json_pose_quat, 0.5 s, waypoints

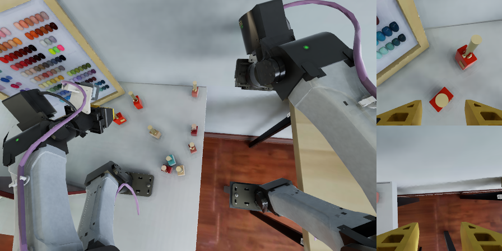R 313 -142 201, 52 -8 -85, -5 -100 6, 33. L 213 294 132, 69 -9 -72, -13 -99 0, 35. Camera 29 -21 606, 31 9 -95, 10 -99 -6
{"right": {"position": [0.313, -0.142, 0.201], "rotation": [0.035, 0.961, -0.017, 0.272], "gripper": 0.033}, "left": {"position": [0.213, 0.294, 0.132], "rotation": [0.024, 0.926, -0.059, 0.373], "gripper": 0.035}}

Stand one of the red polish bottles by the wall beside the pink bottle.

{"right": {"position": [0.295, -0.201, 0.270], "rotation": [-0.004, 0.961, 0.008, 0.277], "gripper": 0.034}, "left": {"position": [0.214, 0.292, 0.134], "rotation": [0.028, 0.924, -0.061, 0.377], "gripper": 0.034}}
